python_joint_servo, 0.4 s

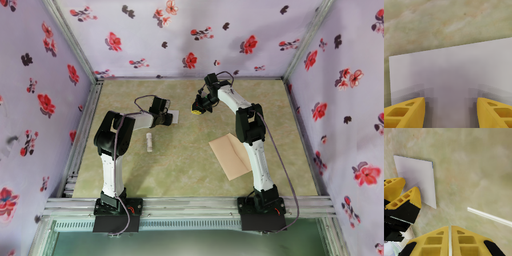R joints 21 141 121 -53 -37 29, 464 -21 64, 0 64 -76, -5 -76 -64, 0. L joints -21 118 68 -3 -5 -7, 459 135 14, 58 -14 -80, -23 -97 0, 43. Camera -175 -1 960, 51 -1 -86, -1 -100 0
right.servo_j([0.370, 2.456, 2.111, -0.929, -0.643, 0.504])
right.gripper.move(0.000)
left.servo_j([-0.375, 2.063, 1.187, -0.057, -0.080, -0.119])
left.gripper.move(0.043)

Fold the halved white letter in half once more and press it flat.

left.servo_j([-0.422, 2.044, 1.128, -0.089, -0.109, -0.159])
left.gripper.move(0.044)
